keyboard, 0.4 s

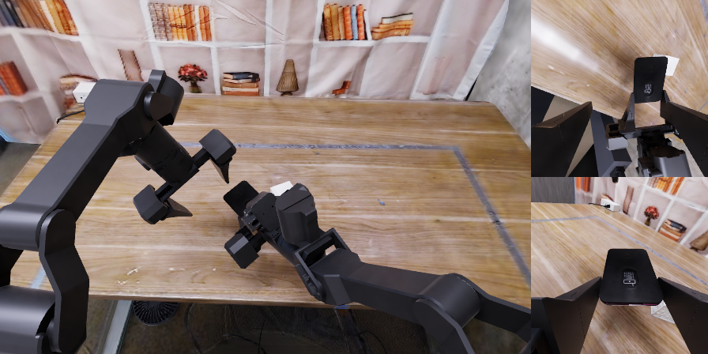R -21 526 392, -50 38 77, 75 -24 61, 60. L -107 456 374, 36 92 14, 73 -37 57, 86. Camera 644, 0 73 68, 100 0 0

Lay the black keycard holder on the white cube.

R> d14 f5 w18 k1 e2 j3 x41 L> r1
